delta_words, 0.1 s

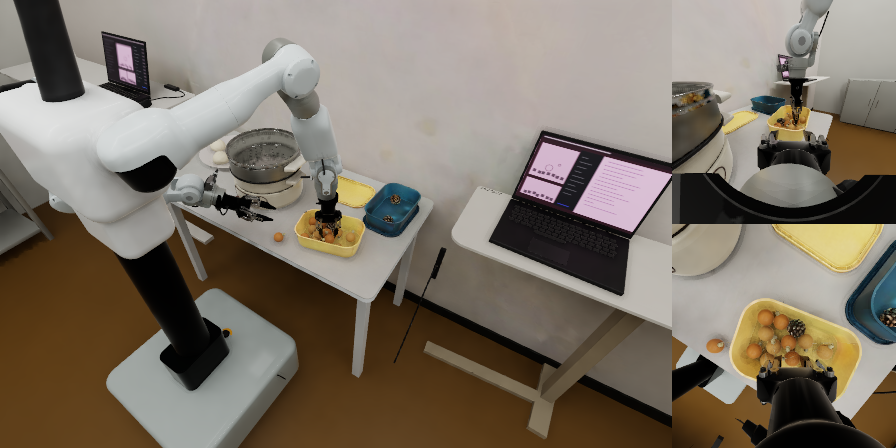R -26 875 885, 0 100 0, 100 0 5, 43. L -227 795 920, 95 31 -5, -4 -1 -100, 62. Camera 913, 0 68 74, 100 0 0

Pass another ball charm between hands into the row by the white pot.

R right 2 up 34 tipaway 0 close 19 L right 2 open 1
